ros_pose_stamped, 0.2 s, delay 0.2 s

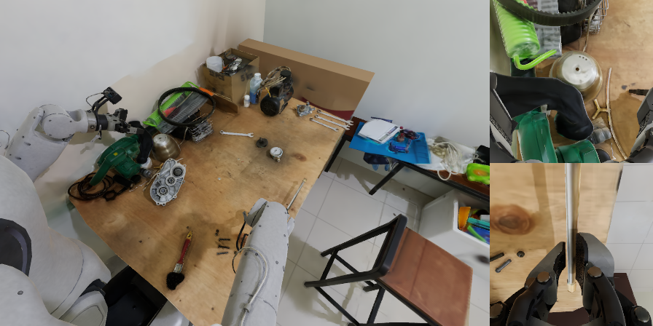R 374 -431 51, -1 0 -100, -2 -100 0, 9. L 460 234 222, 81 -15 -56, -17 -99 1, 121. Camera 190 -482 770, 50 34 -79, 56 -83 0
right_pose: {position: {x: 0.3736, y: -0.4313, z: 0.0506}, orientation: {x: -1.000, y: 0.008, z: 0.003, w: 0.001}}
right_gripper: {position: 0.0091}
left_pose: {position: {x: 0.4605, y: 0.2337, z: 0.2220}, orientation: {x: 0.882, y: -0.071, z: 0.465, w: 0.045}}
left_gripper: {position: 0.1206}

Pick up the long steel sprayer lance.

right_pose: {position: {x: 0.3805, y: -0.4372, z: 0.0507}, orientation: {x: -1.000, y: -0.020, z: 0.002, w: 0.001}}
right_gripper: {position: 0.0000}
